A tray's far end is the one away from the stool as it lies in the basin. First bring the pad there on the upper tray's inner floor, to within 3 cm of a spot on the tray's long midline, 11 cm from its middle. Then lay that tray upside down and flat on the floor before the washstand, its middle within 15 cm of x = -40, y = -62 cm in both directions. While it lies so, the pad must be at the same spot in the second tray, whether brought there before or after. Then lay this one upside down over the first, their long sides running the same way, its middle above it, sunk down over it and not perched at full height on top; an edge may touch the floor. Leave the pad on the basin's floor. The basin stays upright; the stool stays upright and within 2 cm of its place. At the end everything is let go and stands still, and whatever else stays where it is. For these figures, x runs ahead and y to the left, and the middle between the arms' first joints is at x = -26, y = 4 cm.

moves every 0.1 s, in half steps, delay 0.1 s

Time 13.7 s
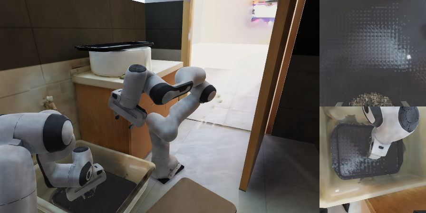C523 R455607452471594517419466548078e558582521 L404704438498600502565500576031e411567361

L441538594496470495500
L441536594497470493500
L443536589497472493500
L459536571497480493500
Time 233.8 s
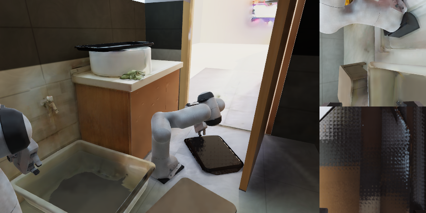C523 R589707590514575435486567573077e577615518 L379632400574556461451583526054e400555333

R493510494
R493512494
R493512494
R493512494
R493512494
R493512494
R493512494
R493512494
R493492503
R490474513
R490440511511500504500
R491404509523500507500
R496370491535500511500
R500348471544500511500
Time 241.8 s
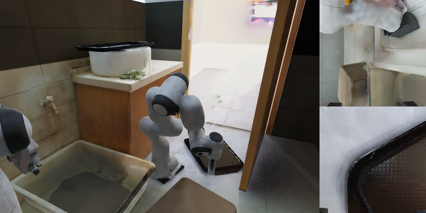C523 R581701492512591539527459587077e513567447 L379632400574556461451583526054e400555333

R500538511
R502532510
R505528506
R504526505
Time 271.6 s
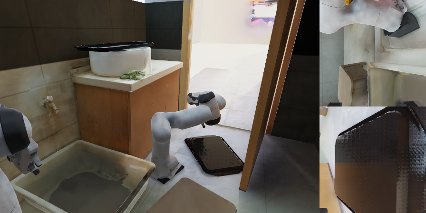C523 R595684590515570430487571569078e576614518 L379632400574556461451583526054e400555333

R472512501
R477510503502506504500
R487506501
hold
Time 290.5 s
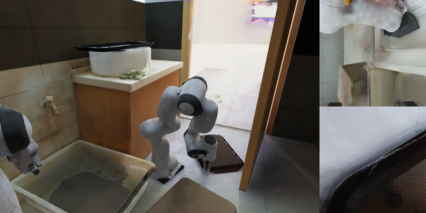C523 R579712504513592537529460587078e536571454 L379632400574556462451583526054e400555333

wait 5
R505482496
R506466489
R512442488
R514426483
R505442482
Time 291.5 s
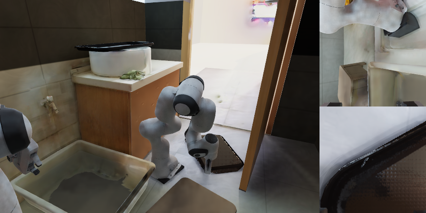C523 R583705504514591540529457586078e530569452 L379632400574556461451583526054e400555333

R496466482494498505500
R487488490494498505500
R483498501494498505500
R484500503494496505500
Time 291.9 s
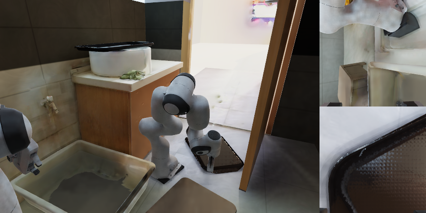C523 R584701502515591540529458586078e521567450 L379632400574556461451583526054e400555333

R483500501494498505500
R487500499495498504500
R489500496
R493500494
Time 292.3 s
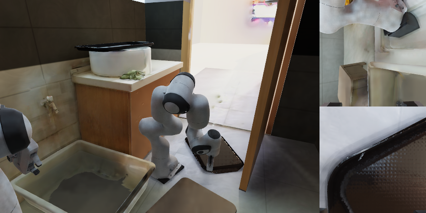C523 R583701502512592538529460587078e521566451 L379632400574556461451583526054e400555333

R496500495
hold
hold
R503500503
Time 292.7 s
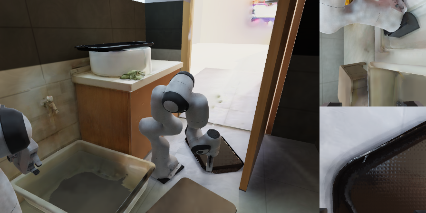C523 R582701501512592537529461587078e520566452 L379632400574556461451583526054e400555333

R503500503
R503500503
R503500503
R503500503
R503500503
R503500503
R504500505e503502497
R506500504501502502500e503504497
R509500505501508506500e505504498
R513500505500512509500e509504496
R521502504499518513500e512506497
R527502501498522516500e514508496
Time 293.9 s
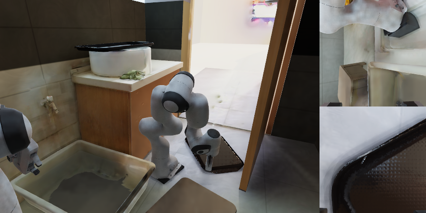C523 R582701502511593536536463585078e521566452 L379632400574556461451583526054e400555333

R532502499497526519500e517508495
R534504498496528519500e519510494
R538504496494532520500e520512491
R540504496492536521500e522514490
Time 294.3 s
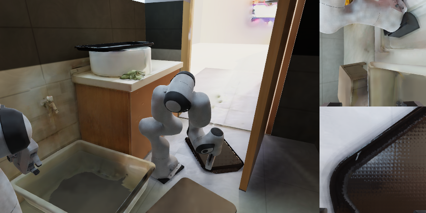C523 R585701502507594532550469581078e522566453 L379632400574556461451583526054e400555333

R541506493492540521500e523516488
R543506489490542522500e523516488
R544506487489544520500e525518487
R545506484487546519500e525518487
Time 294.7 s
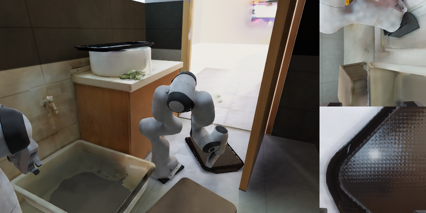C523 R590701500503597525568480570078e525566453 L379632400574556461451583526054e400555333

R545506482485548515500e525518487
R546506482484548514500e526518489
R546506482483546512500e526518489
R546506480484546509500e526518489
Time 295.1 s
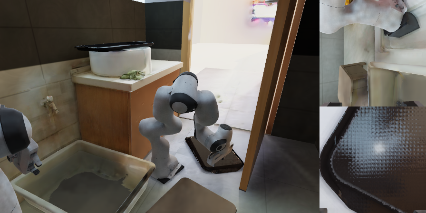C523 R595701497501599515584491553078e527567454 L379632400574556461451583526054e400555333

R546506480484544507500e526518489
R542506481485542507500e524518489
R540506482486538504500e523518488
R537504484488532503500e521518488
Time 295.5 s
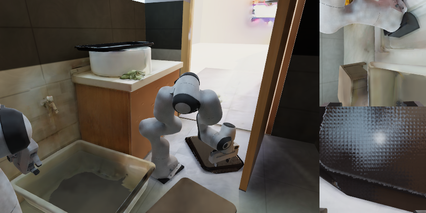C523 R600701494500600505594498534078e530568454 L379632400574556461451583526054e400555333

R532504488490528502500e518516487
R526504490494522501500e517516488
R522506495496514502500e514514487
R514508498498508501500e512514488
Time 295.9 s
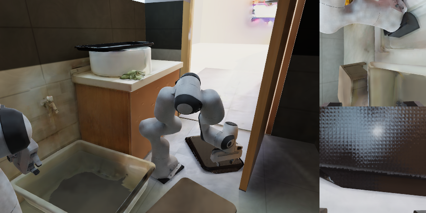C523 R604701492501600500597499522078e531568454 L379632400574556461451583526054e400555333

R511508500
R510508502
R508506503
R510506502
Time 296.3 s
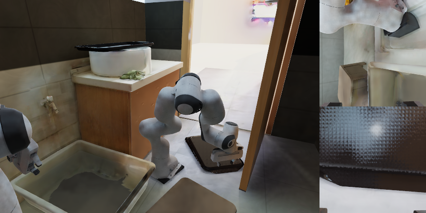C523 R604701492501600499598500521078e532569454 L379632400574556461451583526054e400555333

R508506503
R505504502
R503504501
hold
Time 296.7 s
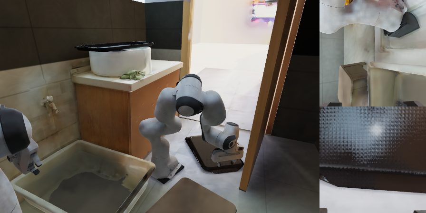C523 R605702492500600500598500521078e532570453 L379632400574556461451583526054e400555333

hold
hold
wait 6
R499518498
R498534496500502500500
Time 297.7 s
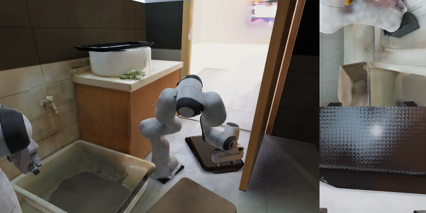C523 R605702492500600500598500521078e533571452 L379632400574556461451583526054e400555333

R498544496
R500546500
R502542505506502499500
R505536506508502499500
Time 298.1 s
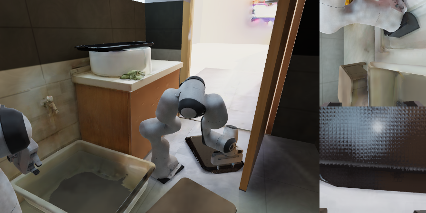C523 R604709490499600496598502520078e537573452 L379632400574556461451583526054e400555333

R505532506508502499500
R507528506507502497500
R507526506507502497500
R508524508507502497500
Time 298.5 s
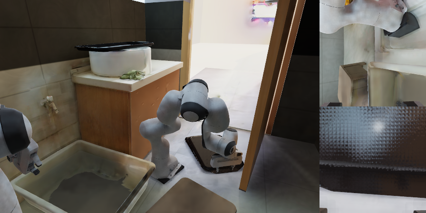C523 R604712490499600497598502520078e539576450 L379632400574556461451583526054e400555333

R506522508508502499500
R508516508508502499500
R508510508508502499500
R508506508507502497500
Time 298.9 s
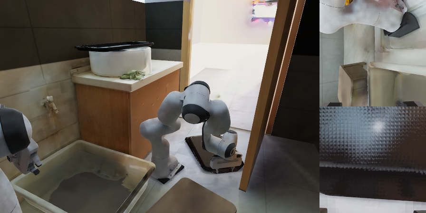C523 R604714490499600497598502519078e541577450 L379632400574556461451583526054e400555333

R507504506505502498500
R505504506505502498500
R505504506505500498500
R504504505505500498500
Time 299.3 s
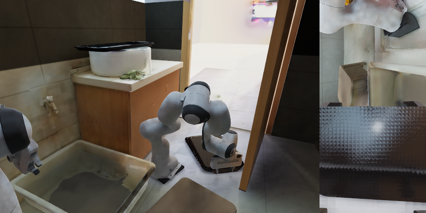C523 R604714491499600498598501519078e541578449 L379632400574556461451583526054e400555333

R503504503
R503504501
R501502502
hold
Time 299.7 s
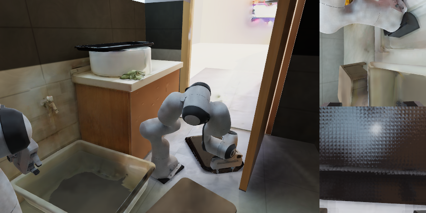C523 R604715491500600500598500519078e541579448 L379632400574556461451583526054e400555333

hold
R494498527
R489498555
R484498582
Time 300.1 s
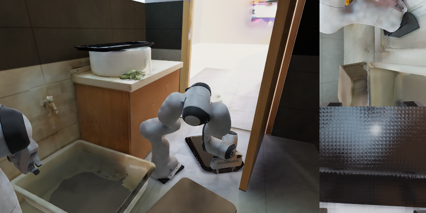C523 R604715493500600500598500519078e542579449 L379632400574556461451583526054e400555333

R478498597
R474496595
R500500500500500500500
R500500500
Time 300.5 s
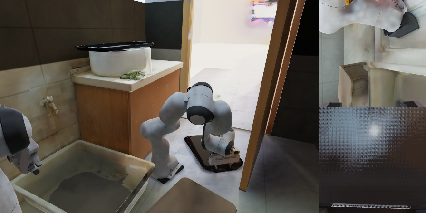C523 R605715503501600500598499519078e545579452 L379632400574556461451583526054e400555333

R501500478
R500500480
R500498485
R498498490
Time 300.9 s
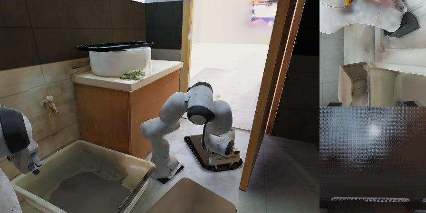C523 R605715501501600500598499518078e546579452 L379632400574556461451583526054e400555333

R497498493
R497498493
R497498493
R498498495
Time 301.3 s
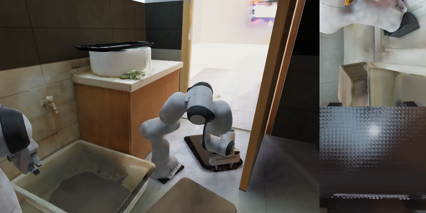C523 R605715500501600500598499518078e545579452 L379632400574556461451583526054e400555333

R497498497
R496498502
R495498504
R496498506
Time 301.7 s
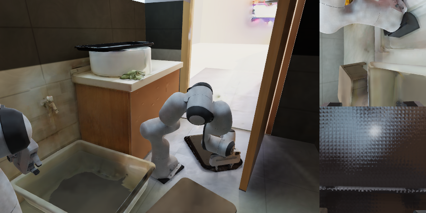C523 R605715500501600500598499519078e545580451 L379632400574556461451583526054e400555333

R497498503
R496498502
R496500500
R495500498
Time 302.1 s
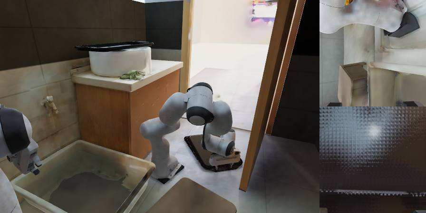C523 R605715500502600501598498519078e545580451 L379632400574556461451583526054e400555333

R495500498
R490502513
R488504527498500505500
R489502535
R494502540
R503502540496498502500
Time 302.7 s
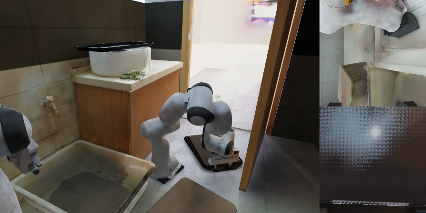C523 R604715503500600501598500520078e546580451 L379632400574556461451583526054e400555333

R506504543496496502500
R513506549496494502500
R519506553496492502500
R524508555496490502500
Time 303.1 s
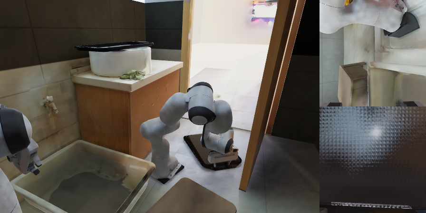C523 R604714508500600500597500523078e547580453 L379632400574556461451583526054e400555333

R528510558498488501500
R530512557499488503500
R530514557501488502500
R530514557502486504500
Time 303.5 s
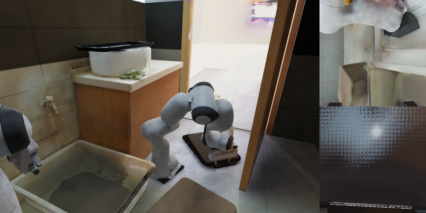C523 R607714514501600499596500528078e550581456 L379632400574556461451583526054e400555333

R530514557502486504500
R527516556502486504500
R526516558501486502500
R523516556499486503500
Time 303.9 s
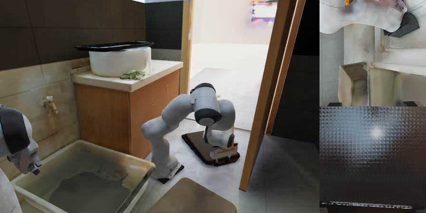C523 R610714520501600500594499534078e554583457 L379632400574556461451583526054e400555333

R521516552500486504500
R517518547500488504500
R512518536500492504500
R510518533502492504500
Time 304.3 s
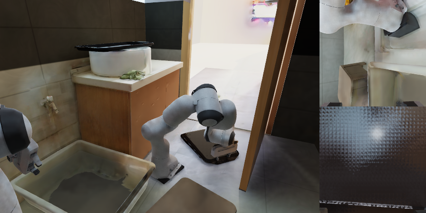C523 R612713525501600500592499539078e556585459 L379632400574556461451583526054e400555333

R509518531500492504500
R510518533500492504500
R510518537500492504500
R509518535500494504500
